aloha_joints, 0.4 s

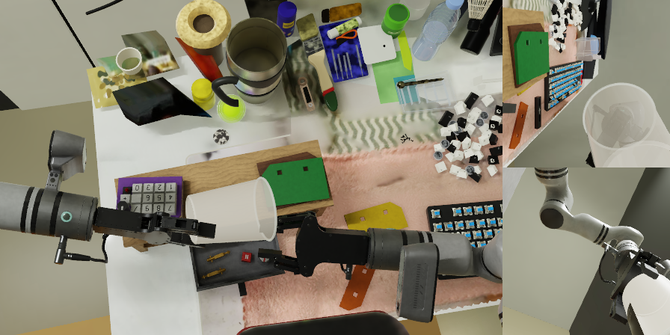R joints -10 116 -96 -86 -71 -80 50, 231 -5 218, 21 98 -4, 88 -17 45, 31. L joints -26 -93 87 61 64 106 -180, 246 89 261, -24 -94 -24, 2 -26 97, 61. Camera 126 36 989, 27 -4 -96, -14 -99 0
[-0.454, -1.623, 1.521, 1.073, 1.113, 1.848, -3.145, 0.95, -0.173, 2.030, -1.684, -1.505, -1.245, -1.403, 0.868, 0.49]

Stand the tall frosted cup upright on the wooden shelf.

[-0.454, -1.623, 1.521, 1.073, 1.113, 1.848, -3.145, 0.79, -0.168, 2.039, -1.733, -1.523, -1.251, -1.344, 0.874, 0.47]
